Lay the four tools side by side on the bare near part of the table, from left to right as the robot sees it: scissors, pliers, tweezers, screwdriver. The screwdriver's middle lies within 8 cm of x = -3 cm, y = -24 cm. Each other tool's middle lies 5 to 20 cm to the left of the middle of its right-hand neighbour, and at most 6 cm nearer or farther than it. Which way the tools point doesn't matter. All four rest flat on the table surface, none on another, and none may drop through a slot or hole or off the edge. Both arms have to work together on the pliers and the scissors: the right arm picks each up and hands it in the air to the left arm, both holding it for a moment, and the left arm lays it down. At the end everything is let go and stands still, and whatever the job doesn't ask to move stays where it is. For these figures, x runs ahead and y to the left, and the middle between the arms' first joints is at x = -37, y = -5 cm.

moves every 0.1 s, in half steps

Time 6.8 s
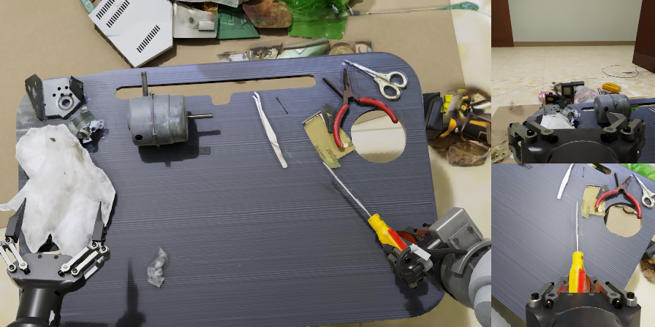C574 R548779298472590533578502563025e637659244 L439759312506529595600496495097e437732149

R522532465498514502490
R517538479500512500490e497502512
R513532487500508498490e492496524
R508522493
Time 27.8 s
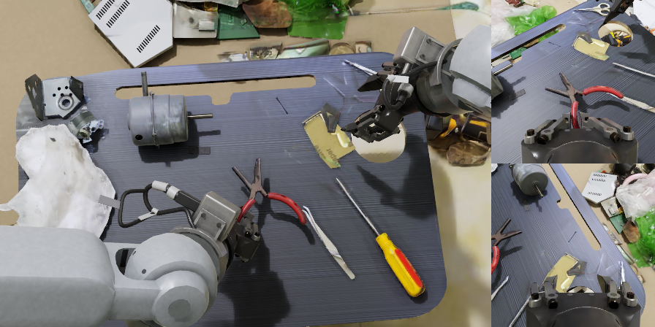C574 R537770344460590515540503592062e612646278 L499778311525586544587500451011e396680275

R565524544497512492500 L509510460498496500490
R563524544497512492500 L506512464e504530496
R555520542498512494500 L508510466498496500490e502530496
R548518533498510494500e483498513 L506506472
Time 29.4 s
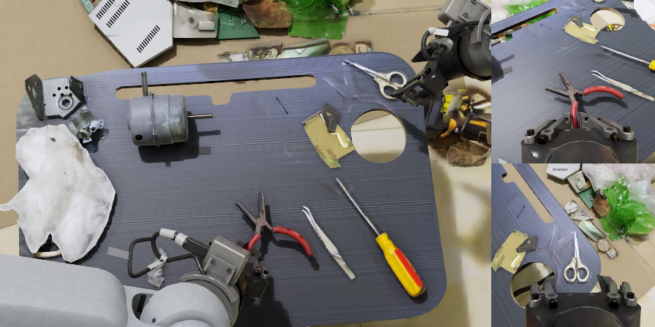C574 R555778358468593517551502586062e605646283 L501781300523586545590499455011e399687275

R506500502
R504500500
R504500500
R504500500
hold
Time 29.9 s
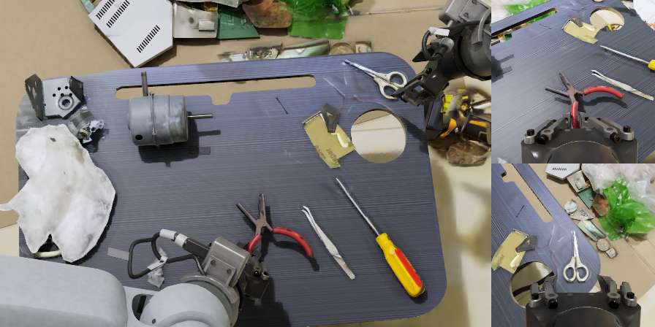C574 R556778358468593517551502586062e605647283 L501781300523586545589499455011e399688275

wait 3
R498512502 L500508500
R494524504500502500500 L500516500
R486540505 L500524500
R481544509500502500500 L500528500
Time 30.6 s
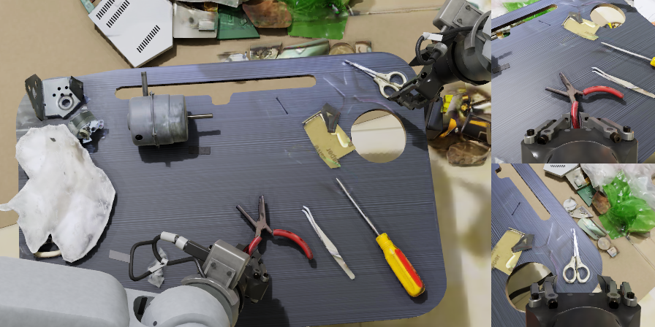C574 R554783358469594517553502585062e604649285 L501784299523586545589499455011e399689275

R486534507 L500522500
R492518507 L500514500
R496506508502500500460 L502504502500500500515
R496502506500500500460 L500502500500500500515
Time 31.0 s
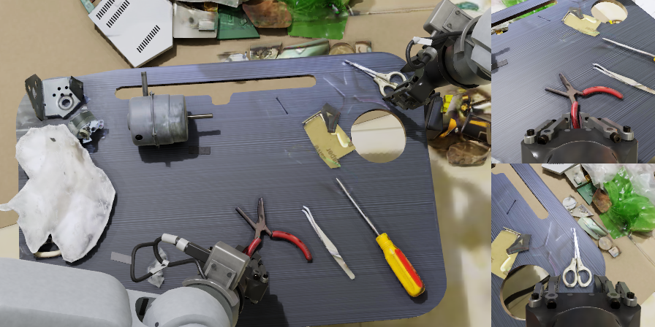C574 R553787359469594517553502585048e602652287 L501787299523586545590499455017e400690275

R496500504500500500460 L500500500500500500513
R498500502500500500460
R498500500500500500460
R498500500500500500460
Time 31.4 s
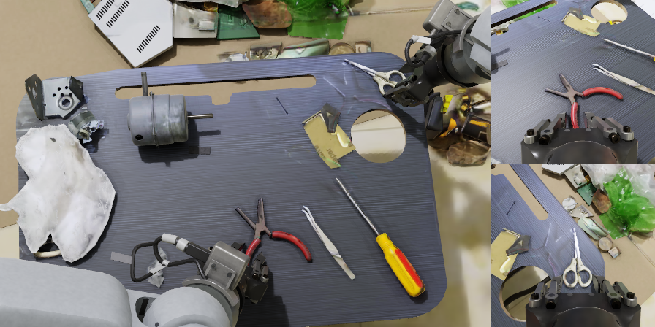C574 R553787359469594517553502585045e602652287 L501787300523586545590499455025e399690275

hold
R496484500 L496486496500502500500
R492468497500496500490 L493472490500504500500
R473458486502486500490 L490462503500514500500
R456460469500478500490 L491460519500522500500
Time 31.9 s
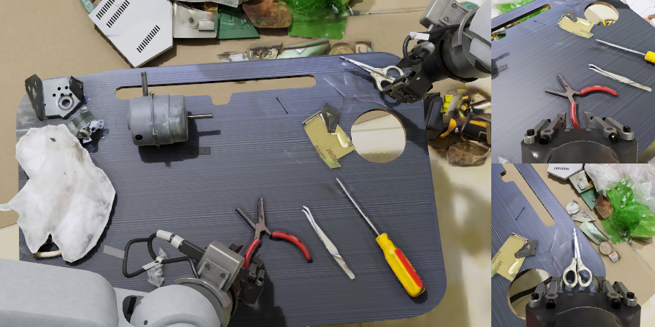C574 R550781358469594516548501588045e602648286 L500782299526587542586499449025e396686273

R452468465498480502490 L488466529502518500500e465466480
R448476467500478500490 L490472529502520500500e469470480
R442482462500474500490 L492472532500524500500
R435482458498472500490 L487470541502524500500
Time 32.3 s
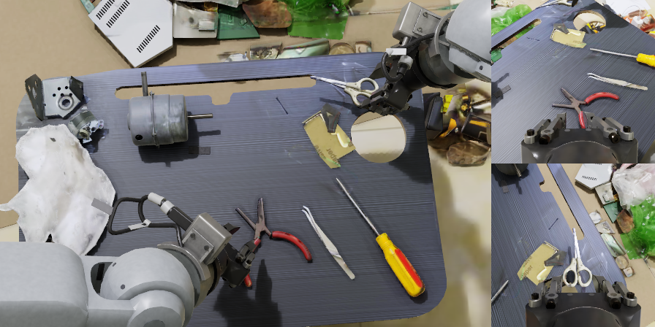C574 R540776351466594510533502594045e599643286 L499776304534586537576499435025e390677270

R435488458500472500490 L485474543502524500509
R431492458500472500490 L483480541502524502509
R431496456498472500490 L483480543502524502507e498434502
R455496475500482502490e492504507 L488488529500512500500e507438508
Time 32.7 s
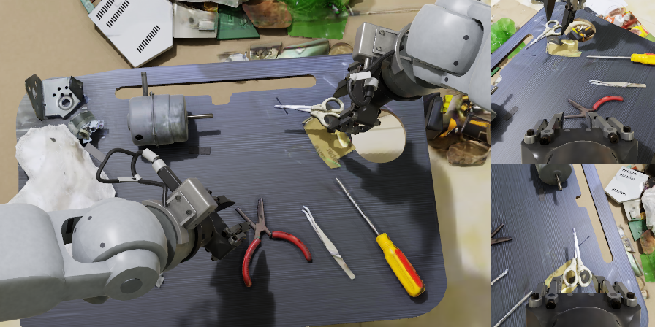C574 R528774343465594504516502599045e594641288 L497771311540586531563499423033e387668269

R457496475500482502490e494506506 L486490533502512502500
R448500465500478500490 L488492529500522502500
R431498456500472500490 L483486547502524500500
R454498471498482502490 L486492535502512500500e515446509
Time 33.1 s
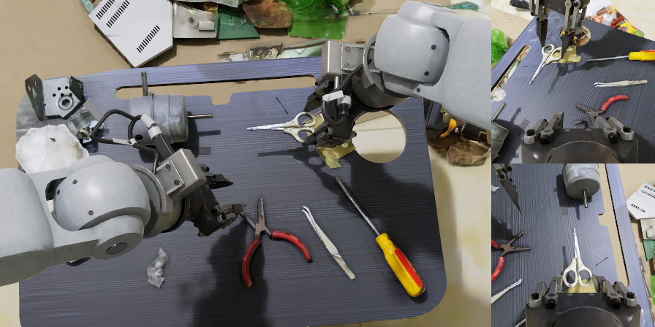C574 R519774337465594499501502600045e591641290 L496769316544586526552499414034e388661269

R460498473498484500490 L484492531502512502500e523440513
R458498473500480500490 L488490525500520502500
R448496467500478500490e481506511 L484490537502516502500
R458498473500484500490e487508509 L488492533502512502500
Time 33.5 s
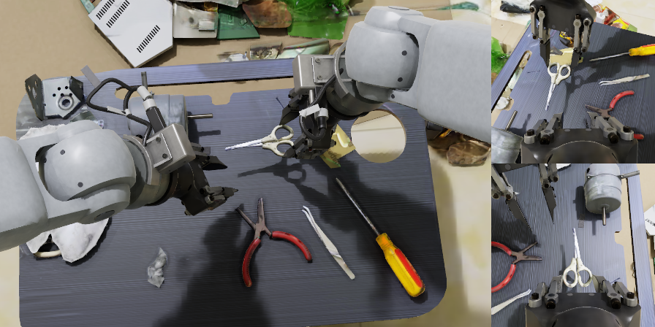C574 R511774332466594495489502599045e587641292 L494768321546586520541499409034e392653271

R467500480500488502490 L493494522500510500500e521466509
R475500482500490500490 L493494520500508500500e523464510
R479500483498492500490 L491496515502506502500
R481498485498492500490 L493496514502504500500
